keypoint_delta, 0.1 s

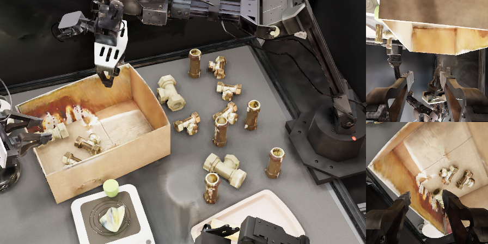R -165 828 814, -19 98 1, -10 -1 -100, 45. L -291 829 658, 79 37 49, -54 4 84, 41. Camera 1022, 0 77 63, 100 0 0

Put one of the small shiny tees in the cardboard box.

R553496501498501495519504504 L481484562490537483481543488
